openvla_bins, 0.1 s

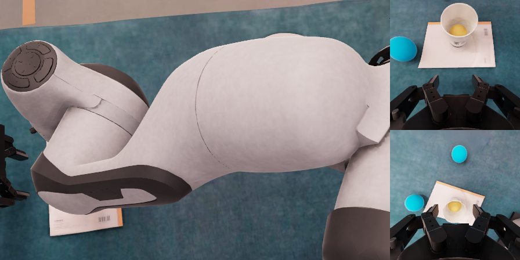R -189 38 873, 1 34 94, 44 84 -31, 70. L -339 90 949, 38 27 89, 14 93 -34, 68. Camera 983, 0 -35 -94

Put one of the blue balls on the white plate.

147 123 135 129 125 120 228 130 129 131 126 111 134 206
